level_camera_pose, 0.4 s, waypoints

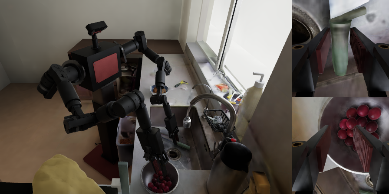R 64 695 445, 27 94 -21, -78 34 53, 31. L 227 1015 896, 29 94 -19, 54 1 84, 28. Camera 824, 0 57 82, 100 0 0
R516674361527594479422534553031 L557754474529594481554501584028

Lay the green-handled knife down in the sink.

R516674361527594479422534553034 L557755474529594481554501584041
